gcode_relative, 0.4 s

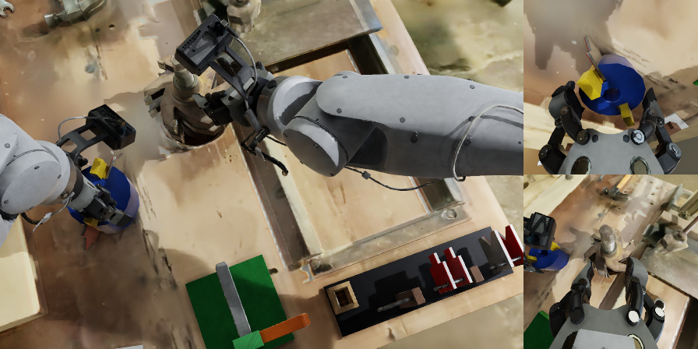R 580 8 160, 68 46 -57, 56 -83 0, 56. L 502 224 47, 8 -14 -99, -84 -55 1, 109. Camera 223 42 798, 30 -9 -95, -29 -96 0

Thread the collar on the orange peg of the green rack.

T1 G91 G1 X17.2 Y14.2 Z-12.9 A0.0 B0.0 C0.0 S55.7
T2 G91 G1 X-1.1 Y-0.4 Z-0.9 A0.2 B0.0 C-0.1 S96.5
